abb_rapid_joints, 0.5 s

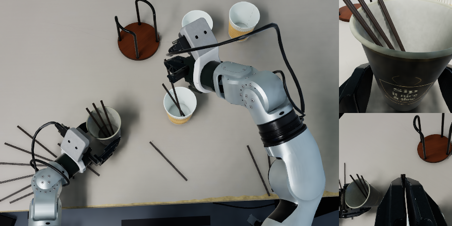R joints -97 -46 54 33 97 62 6, 404 -15 228, 48 66 -57, 62 -72 -32, 3. L joints -11 22 3 2 -10 10 -43, 328 124 41, 74 -63 -26, -65 -76 1, 61. Camera 65 -18 939, 32 0 -95, 1 -100 0
T_ROB_R: MoveAbsJ [-97.3,-46.0,54.4,33.2,97.1,62.2,5.6], vmax, fine, tool0;
T_ROB_R: g_MoveTo 2.8;
T_ROB_L: MoveAbsJ [-10.8,21.5,3.4,2.1,-10.1,10.4,-43.3], vmax, fine, tool0;
T_ROB_L: g_MoveTo 61.1;

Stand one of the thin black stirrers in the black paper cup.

T_ROB_R: MoveAbsJ [-91.0,-35.1,46.4,28.2,91.5,48.5,2.8], vmax, fine, tool0;
T_ROB_R: g_MoveTo 0.0;
T_ROB_L: g_MoveTo 58.1;
